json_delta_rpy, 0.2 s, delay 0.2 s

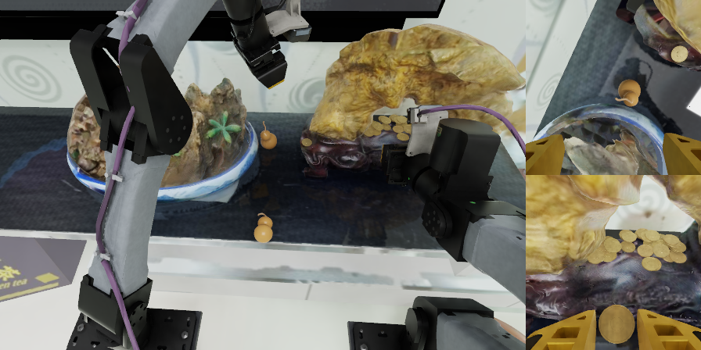R 316 -226 131, 91 2 -42, 3 -100 3, 22. L 440 35 211, 24 -21 -95, -87 -49 -12, 58. Camera -84 -4 546, 62 6 -78, 7 -100 -3

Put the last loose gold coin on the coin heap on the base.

{"right": {"position": {"x": 10.4, "y": -7.0, "z": 4.6}, "rotation": {"roll": 0.0, "pitch": -1.9, "yaw": -1.9}, "grip": 0.17}, "left": {"position": {"x": 2.5, "y": 1.4, "z": -20.6}, "rotation": {"roll": 1.2, "pitch": 1.5, "yaw": -2.3}, "grip": 0.62}}
